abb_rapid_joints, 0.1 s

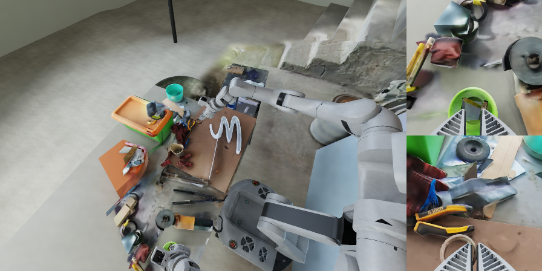R joints -9 -36 -32 -72 55 -68 -13, 692 -312 67, 49 2 -87, 14 -99 6, 5. L joints 68 79 -15 -111 -128 59 53, 436 423 138, 34 4 -94, 11 -99 0, 17. Camera 338 315 1007, 25 -46 -85, -88 -47 0
T_ROB_R: MoveAbsJ [-8.7,-36.3,-32.3,-72.2,54.7,-67.5,-12.8], vmax, fine, tool0;
T_ROB_R: g_MoveTo 5.3;
T_ROB_L: MoveAbsJ [68.0,78.5,-14.9,-111.0,-127.7,59.3,53.2], vmax, fine, tool0;
T_ROB_L: g_MoveTo 17.5;

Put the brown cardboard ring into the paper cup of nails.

T_ROB_R: MoveAbsJ [-5.0,-39.7,-40.7,-77.1,52.9,-67.8,-6.7], vmax, fine, tool0;
T_ROB_R: g_MoveTo 0.5;
T_ROB_L: MoveAbsJ [69.5,79.3,-18.1,-111.4,-131.1,60.5,55.5], vmax, fine, tool0;
T_ROB_L: g_MoveTo 18.5;
